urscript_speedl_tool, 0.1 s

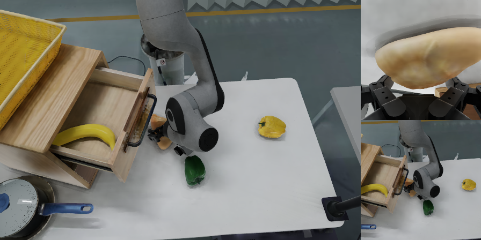R -98 864 451, -50 69 52, -72 0 -69, 85. Camera 884, -2 88 48, 100 2 0

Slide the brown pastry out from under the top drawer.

speedl(in_tool([0.129, -0.057, -0.098, -0.01, 0.86, -0.01]), a=5)
rq_move(0)
